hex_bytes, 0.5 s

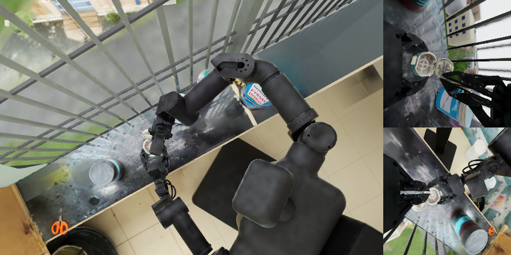R -148 1308 59, -21 92 -32, -96 -13 25, 6. L -182 1393 43, -26 50 83, 96 0 30, 76. Camera 1407, 0 100 9, 100 0 0

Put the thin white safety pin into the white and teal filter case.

808920A237F684F7D2FFF8008008008008008005DF
